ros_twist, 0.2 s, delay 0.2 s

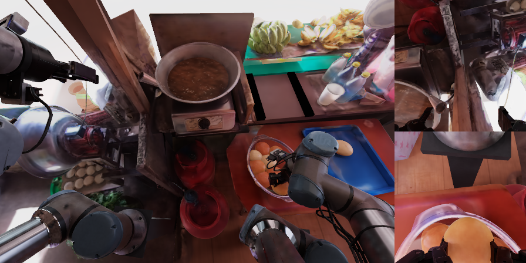R 229 -290 113, -18 -2 -98, -9 100 0, 53. L 374 371 513, 49 1 -87, -1 100 1, 87. Camera 73 2 843, 45 9 -89, 11 -99 -5

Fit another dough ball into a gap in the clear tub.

right_twist: {linear: {x: 0.000, y: -0.002, z: -0.050}, angular: {x: 0.00, y: 0.00, z: 0.00}}
right_gripper: {position: 0.053}
left_twist: {linear: {x: 0.000, y: 0.000, z: 0.000}, angular: {x: 0.00, y: 0.00, z: 0.00}}
left_gripper: {position: 0.088}
